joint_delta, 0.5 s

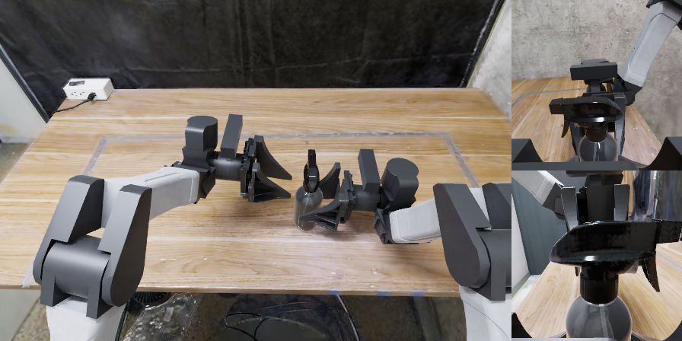R joints 1 135 71 61 -84 -2, 456 -78 60, 9 100 0, 100 -9 -2, 56. L joints -13 132 92 22 83 20, 463 -32 126, -11 -99 -4, -99 11 -3, 45. Camera 34 19 634, 68 2 -73, 1 -100 -2

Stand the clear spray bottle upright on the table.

R405467501503532521460 L547403287738412357501
